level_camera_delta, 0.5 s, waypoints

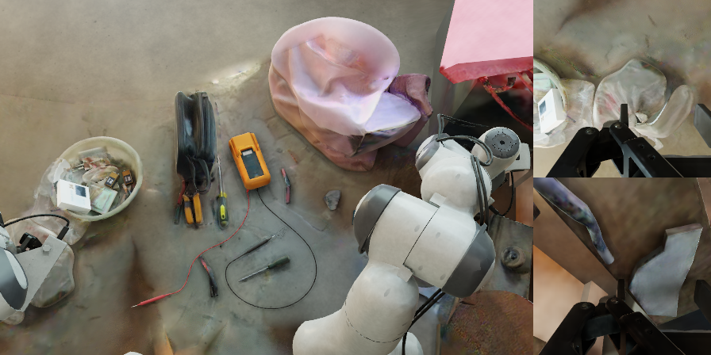R 588 1172 528, 28 93 23, -65 1 76, 65. L -504 973 199, -9 99 4, -42 0 -91, 63. Camera 1315, 0 92 40, 100 0 0

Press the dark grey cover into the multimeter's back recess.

R499497498500500501501 L500499500500500500499
